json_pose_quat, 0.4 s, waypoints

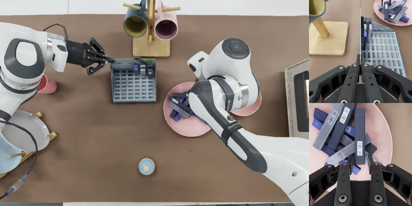R 567 -170 43, -19 10 -98, 98 -10 -20, 32. L 683 157 132, 1 -77 -63, -100 -1 0, 3. Camera 439 -1 854, 12 0 -99, -1 -100 0
{"right": {"position": [0.567, -0.170, 0.043], "rotation": [0.102, -0.740, -0.664, 0.036], "gripper": 0.032}, "left": {"position": [0.683, 0.157, 0.132], "rotation": [0.301, 0.643, -0.635, 0.304], "gripper": 0.003}}

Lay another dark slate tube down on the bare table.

{"right": {"position": [0.567, -0.170, 0.046], "rotation": [0.102, -0.740, -0.664, 0.035], "gripper": 0.000}, "left": {"position": [0.682, 0.160, 0.127], "rotation": [0.301, 0.644, -0.638, 0.297], "gripper": 0.000}}
